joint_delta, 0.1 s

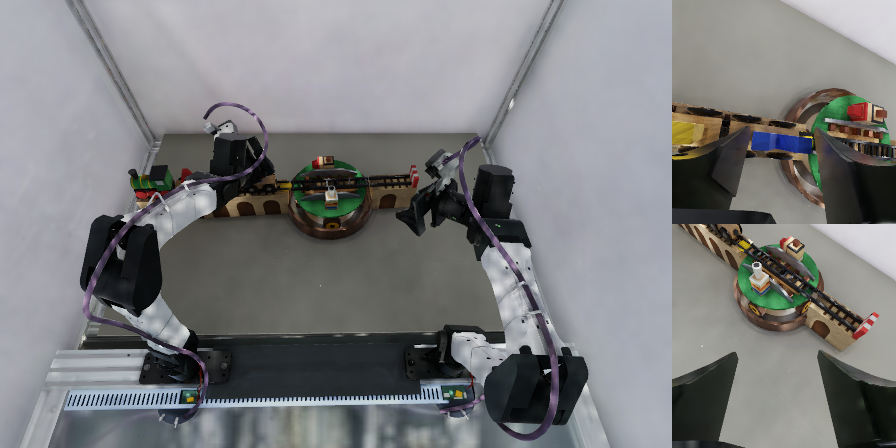R joints -5 56 52 -25 -45 -23, 295 -216 249, 66 67 -35, 72 -70 1, 84. L joints -19 96 69 -5 -12 -36, 468 160 169, 85 -9 -52, 16 -90 41, 65. Camera -184 -23 902, 54 -2 -84, -2 -100 2

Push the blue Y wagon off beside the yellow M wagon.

R500500500500500500501 L483441494430483495499
